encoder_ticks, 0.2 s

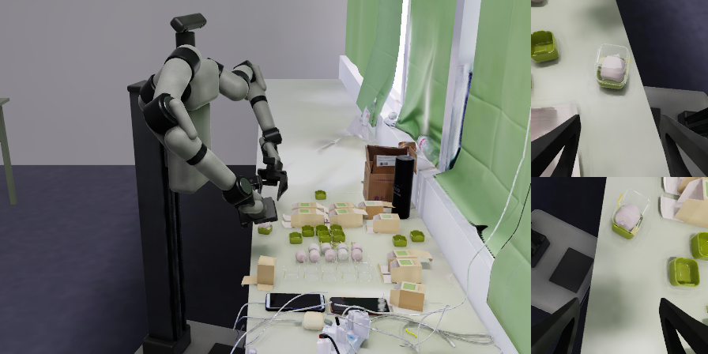R joints -45 65 -84 -100 1 -25 -35, 309 -117 103, -15 68 -72, 90 39 18, 64. L joints 28 98 -15 -141 20 -7 -27, 264 110 91, 7 -78 -62, -100 -10 1, 64. Torso joints 678. Base. Camera 847 -1666 844, -30 89 -34, 95 32 0
1535,2788,1092,912,2055,1758,1651,64,2366,3161,1879,442,2271,1971,1738,64,678,0,0,2048

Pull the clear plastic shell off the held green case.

1562,2788,1087,899,2119,1775,1670,65,2361,3116,1898,424,2242,2034,1689,65,678,0,0,2048
